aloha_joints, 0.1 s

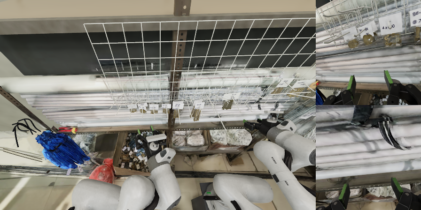R joints -8 -71 -42 -172 -13 158 -33, 348 -548 696, 84 -1 -54, 0 -100 3, 88. L joints -14 -88 -57 -164 20 133 -67, 266 121 785, 94 33 -9, 31 -94 -14, 65. Camera -75 59 1370, 66 -2 -75, -4 -100 -1
[-0.241, -1.531, -0.993, -2.866, 0.347, 2.315, -1.171, 0.75, -0.133, -1.247, -0.739, -3.010, -0.234, 2.753, -0.573, 1.00]

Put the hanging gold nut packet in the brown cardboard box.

[-0.246, -1.539, -0.941, -2.925, 0.485, 2.514, -1.306, 0.66, -0.133, -1.247, -0.739, -3.010, -0.234, 2.753, -0.573, 1.00]
